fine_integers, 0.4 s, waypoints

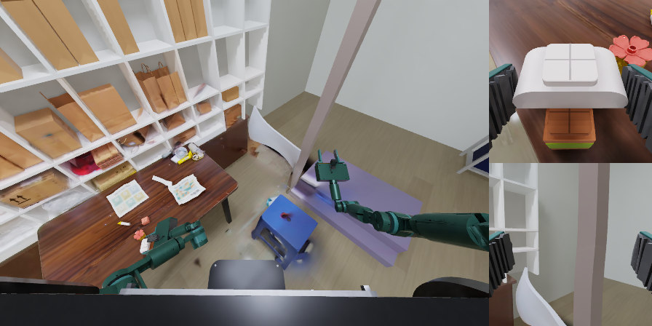R 677 -452 244, 94 0 33, 0 -100 1, 80. L 242 472 61, -15 85 -51, 98 18 0, 64. Base. Camera 61 1 891, 64 1 -77, 1 -100 -1
67708,-45154,24389,18144,64,25592,8000,24164,47181,6090,-14201,-16987,-8151,6393,0,0,0

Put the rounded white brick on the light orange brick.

67665,-45171,24370,18153,60,25583,8000,24035,46733,5450,-14201,-16987,-8151,5816,-5,-1,-2
